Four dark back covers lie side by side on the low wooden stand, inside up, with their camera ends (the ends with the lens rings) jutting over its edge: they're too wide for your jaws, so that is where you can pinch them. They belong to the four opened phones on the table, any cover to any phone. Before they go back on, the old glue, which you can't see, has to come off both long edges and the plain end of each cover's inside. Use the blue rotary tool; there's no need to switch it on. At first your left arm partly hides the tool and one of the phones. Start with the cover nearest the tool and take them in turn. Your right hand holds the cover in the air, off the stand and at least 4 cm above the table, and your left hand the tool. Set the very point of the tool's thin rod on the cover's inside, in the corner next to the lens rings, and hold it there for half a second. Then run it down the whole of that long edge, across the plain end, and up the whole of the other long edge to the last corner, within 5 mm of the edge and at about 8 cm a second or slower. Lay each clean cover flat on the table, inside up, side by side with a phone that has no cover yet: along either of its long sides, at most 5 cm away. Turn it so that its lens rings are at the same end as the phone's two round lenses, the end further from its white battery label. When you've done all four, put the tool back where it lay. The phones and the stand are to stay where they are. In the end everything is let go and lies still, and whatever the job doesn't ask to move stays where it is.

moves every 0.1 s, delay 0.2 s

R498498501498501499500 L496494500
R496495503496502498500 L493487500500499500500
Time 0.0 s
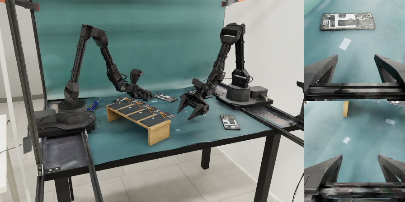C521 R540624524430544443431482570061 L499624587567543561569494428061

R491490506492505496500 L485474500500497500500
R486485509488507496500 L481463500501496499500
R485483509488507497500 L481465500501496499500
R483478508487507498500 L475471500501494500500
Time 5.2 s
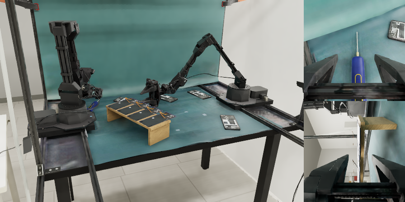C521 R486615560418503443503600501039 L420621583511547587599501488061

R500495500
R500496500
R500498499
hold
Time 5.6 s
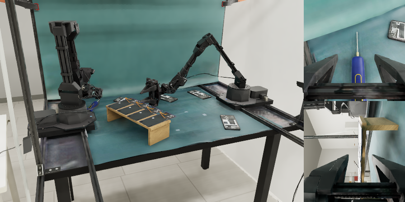C521 R486614560418502443502600501039 L420621583511547587599501488061

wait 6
R498500500500499500500 L501502501
R497501498500497500500 L501505502
R495502498500495500500 L501507503
R493505499500494499500 L502506504
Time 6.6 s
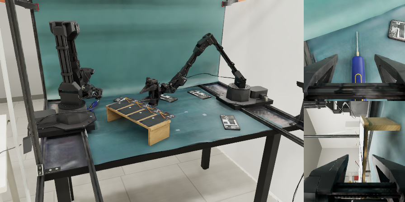C521 R485612559419501441500600502039 L420622583511548587599501488061

R494510501499495498500 L502505505
R494514500499495497500 L502505506
R494514499499494497500 L502505506501499499500
R494514499500495497500 L502504505
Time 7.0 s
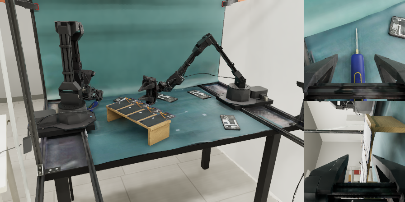C521 R483611559423500437499600501039 L420624583510548587599501488061

R494513500500495497500 L502505505
R493514500499494497500 L502505506
R494514500499495497500 L501505505501499500500
R494513499500496498500 L502505504
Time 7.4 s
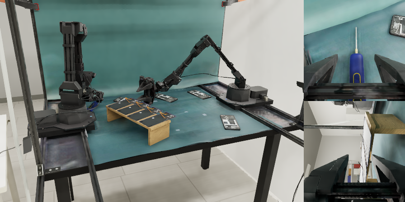C521 R480611558427501431499600502039 L421627584510548587599500488061

R495513497500497498500 L502505505
R495512497499498497500 L501505505
R495512496499499497500 L500506505501499500493
R495512495499500497500 L500506504501499500493
